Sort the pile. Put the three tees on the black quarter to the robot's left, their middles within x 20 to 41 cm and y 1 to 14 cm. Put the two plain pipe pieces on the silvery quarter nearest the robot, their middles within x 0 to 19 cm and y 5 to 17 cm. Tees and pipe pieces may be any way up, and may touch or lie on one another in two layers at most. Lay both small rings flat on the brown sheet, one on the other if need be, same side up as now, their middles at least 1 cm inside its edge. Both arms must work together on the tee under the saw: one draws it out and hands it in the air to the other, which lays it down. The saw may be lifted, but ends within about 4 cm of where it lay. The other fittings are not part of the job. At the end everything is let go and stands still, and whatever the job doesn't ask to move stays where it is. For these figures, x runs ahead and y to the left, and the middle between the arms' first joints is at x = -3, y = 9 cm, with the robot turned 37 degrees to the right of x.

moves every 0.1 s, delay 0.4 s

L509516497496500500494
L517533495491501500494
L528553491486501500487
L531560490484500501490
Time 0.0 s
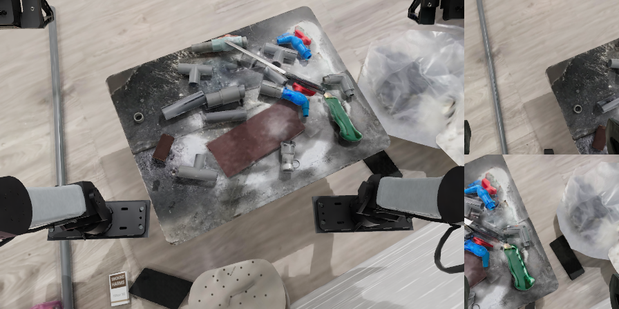C572 R585606348501588547600498501099 L420605341500588547600497506098

L532562490484499502485
L531561492485498502490
L530563493485497502486
L531567494484496502491
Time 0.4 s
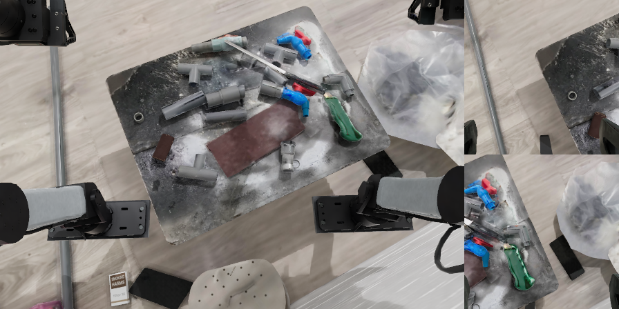C572 R585606348501588547600498501099 L429621338503595531600496500084

L529570495485496502488
L527571496487496502492
L518561500492496501494
L511551503497496500500
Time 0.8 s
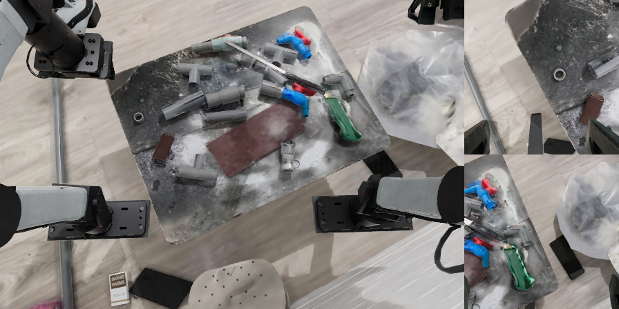C572 R585606348501588547600498501099 L440643334503599511600498498066

L505529506501496499500
L503514505502497499500
L503504504
L502503500
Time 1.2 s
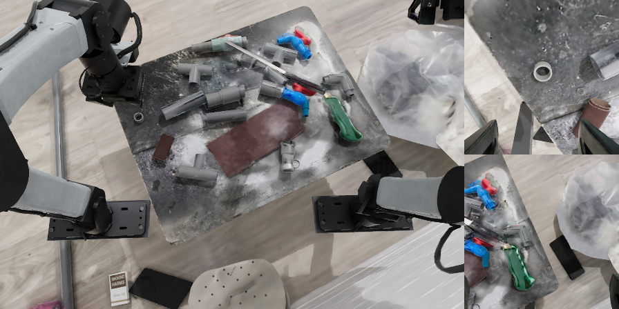C572 R585606348501588547600498501099 L447664332500600497600499499058

L501503496
L500503495
L500503494
L500502495
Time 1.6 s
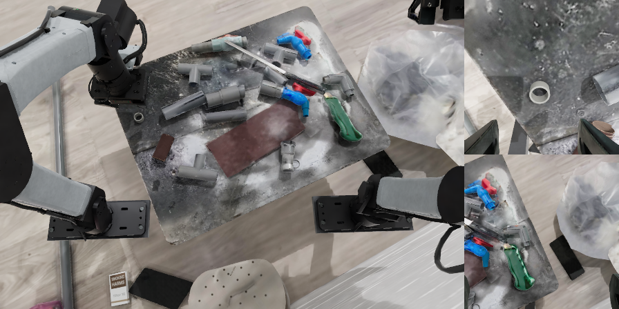C572 R585606348501588547600498501099 L448667334501600501600499501058

L500502496
L500501497
L500500498
hold
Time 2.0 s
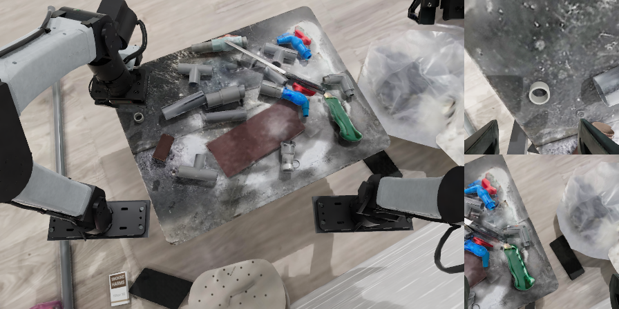C572 R585606348501588547600498501099 L448667334501600500600499501058

hold
hold
hold
hold
hold
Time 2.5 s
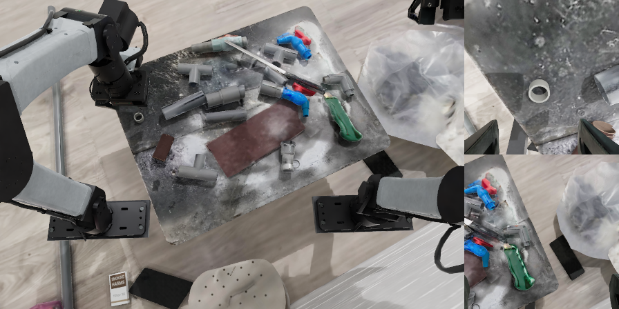C572 R585606348501588547600498501099 L448668333501600499600499502058

L500510500500500500492
L501521499500500500492
L501529499501500500491
L502531501502500500495
L502526506504500499500
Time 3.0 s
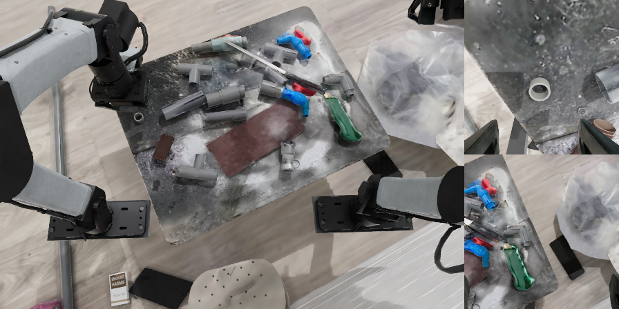C572 R585606348501588547600498501099 L448668333501600498600499502054

L502523509504500499500
L502514509504500499500
L502508509504500499500
L501502507504500499500
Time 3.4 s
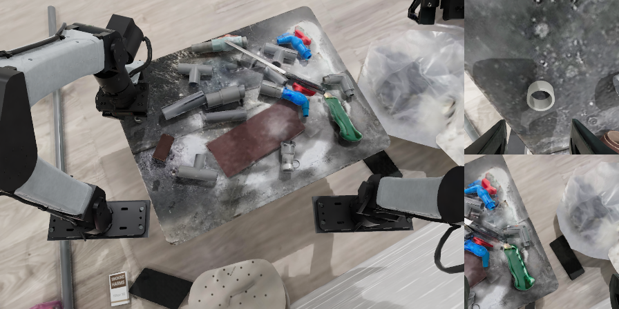C572 R585606348501588547600498501099 L447677330500600495600500501046

L501501505503500499500
L500501503
L500501502
hold
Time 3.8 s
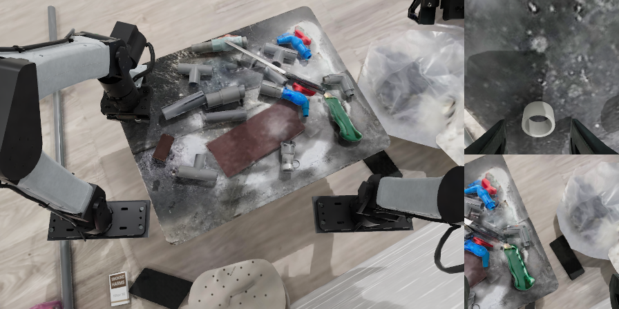C572 R585606348501588547600498501099 L448681332500600497600500501046

L500500501501500500463
L500499501501500500463
L500499501501500500480
L500499501500500500491
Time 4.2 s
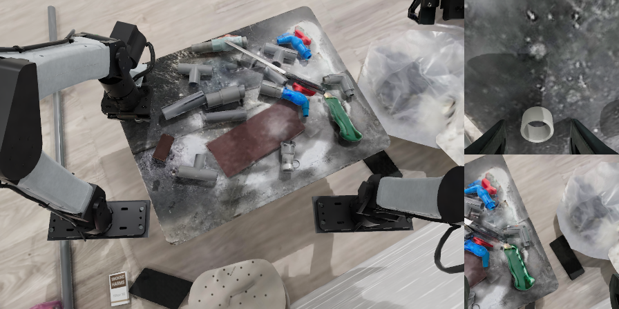C572 R585606348501588547600498501099 L448681332501600498600499501046

L500499500500500500491
L500499500500500500491
L500486500
L500472500
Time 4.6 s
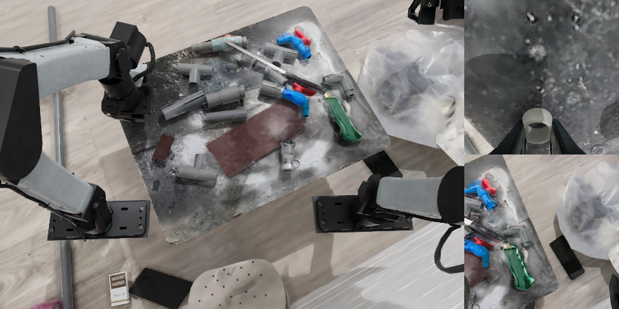C572 R585606348501588547600498501099 L448681332501600499600499501019

L507452498
L515437497
L536450484500502500490
L552471470497502501490
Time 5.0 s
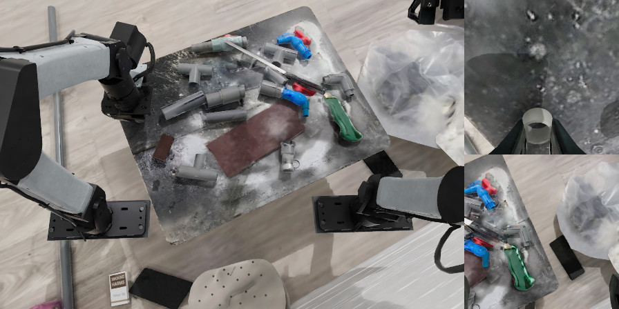C572 R585606348501588547600498501099 L448680332501600498600499501019

L561491460494501502490
L563496463495498502490
L564496471498496501490
L566497474499495501490
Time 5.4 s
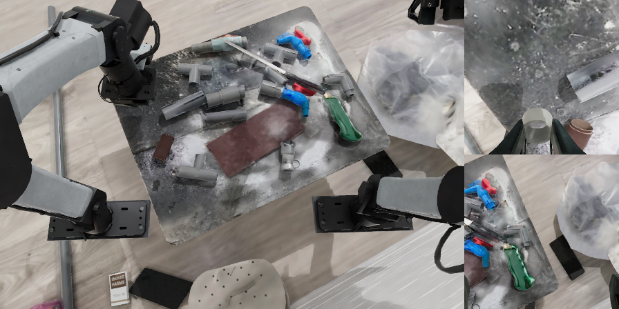C572 R585606348501588547600498501099 L459664331502600503600498495020

L566498474499495501490
L566499475499495501490
L550515481499495501490
L535531486499495502490
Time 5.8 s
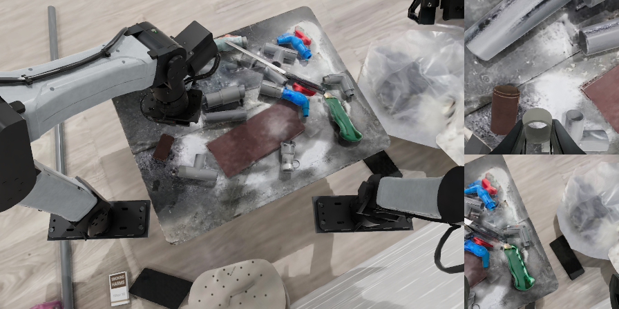C572 R585606348501588547600498501099 L482663319501600500599499488020

L516540493499495502490
L507540500500495501490
L503536502500496500490
L504531503
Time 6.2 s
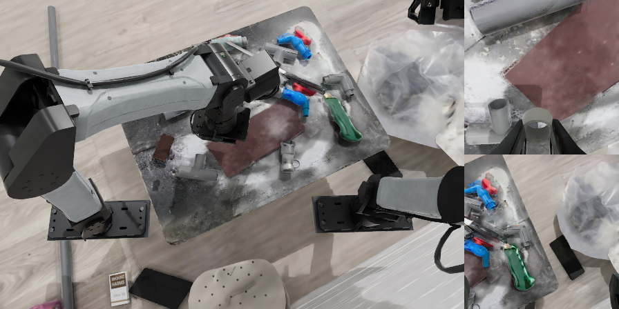C572 R585606348501588547600498501099 L501666311501600499599499487020

L505521503
L504513502
L503506502
L501505501
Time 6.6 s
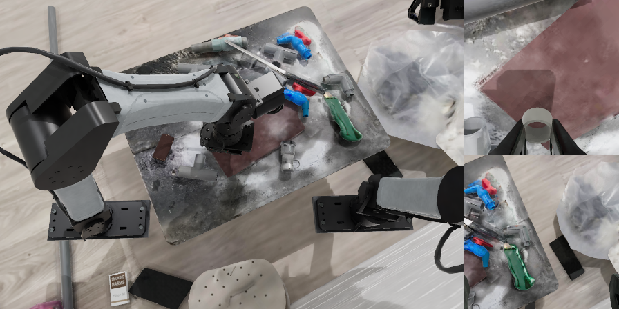C572 R585606348501588547600498501099 L501677311500600499600500491020

L499505500
L499506499
L498505499499500502524
L499504499500500501524
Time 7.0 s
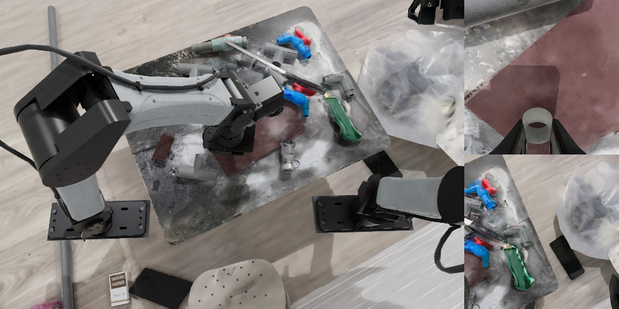C572 R585606348501588547600498501099 L502679312502600500600498491020

L499502500500500501517
hold
hold
hold
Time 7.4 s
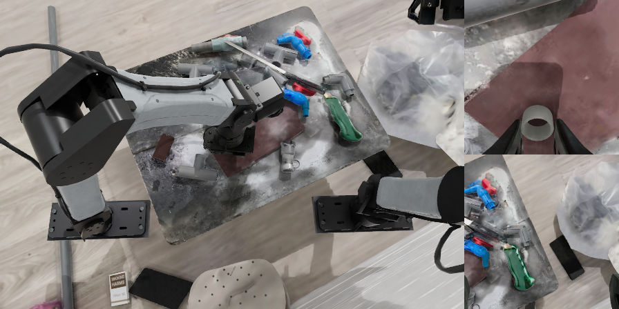C572 R585606348501588547600498501099 L502680312500600499600500492041

hold
L499485500
L499470500
L493450498500500500505
L488435497501501498505
L467446488501502498515
L449466480501504499513
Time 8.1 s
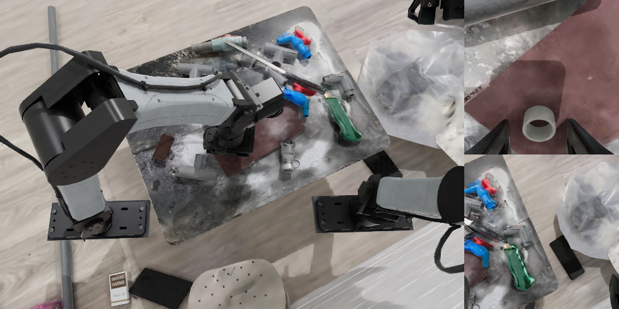C572 R585606348501588547600498501099 L502679311498600498600501492042

L449495480499504501511
L460513486499503502505
L484512496
L497504501501503498500
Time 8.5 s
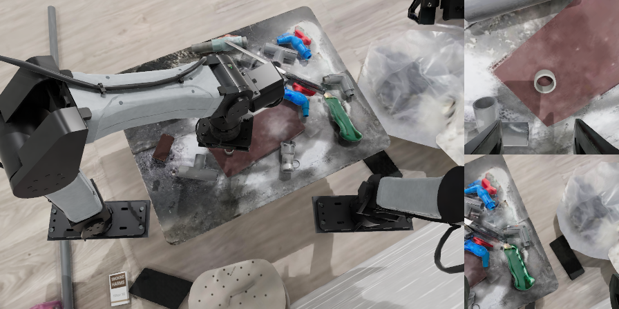C572 R585606348501588547600498501099 L496664309502600500600498491058

L505495505503502496500
L505494505503502496500
L504494504502502496500
L503494504502502497500
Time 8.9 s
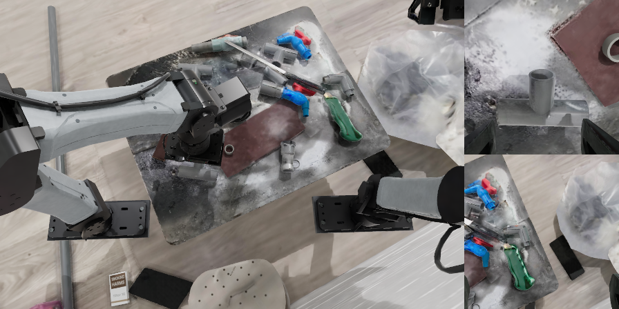C572 R585606348501588547600498501099 L485669304497600497599503490062

L503494503502501497500
L502495502
L502497502
L501499501
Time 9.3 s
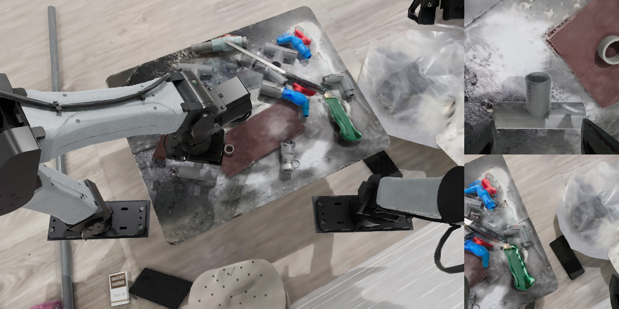C572 R585606348501588547600498501099 L486669304498600498599501489062

hold
hold
L499510500500500500490
L498521499500499500490
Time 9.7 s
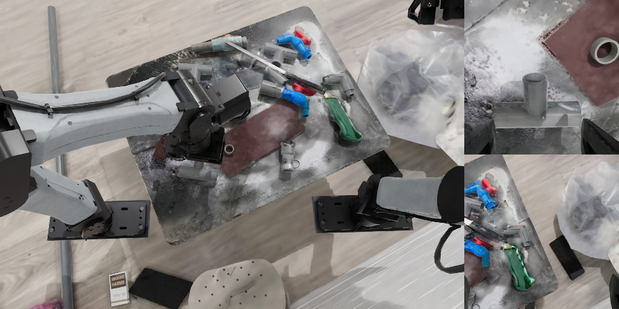C572 R585606348501588547600498501099 L486668305500600499599499488062

L497528498500499501492
L497530497
L500529499
L501528500
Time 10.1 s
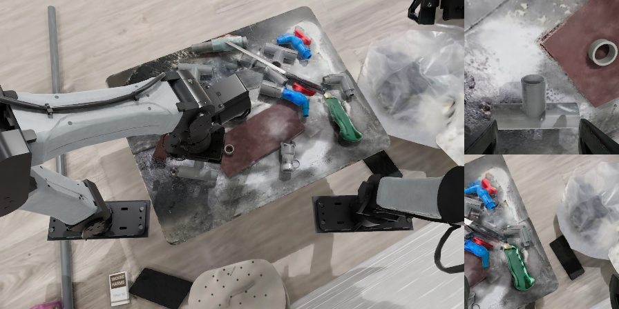C572 R585606348501588547600498501099 L486669305502600500599498488053

L501521500
L500514499
L499508499
L497508498
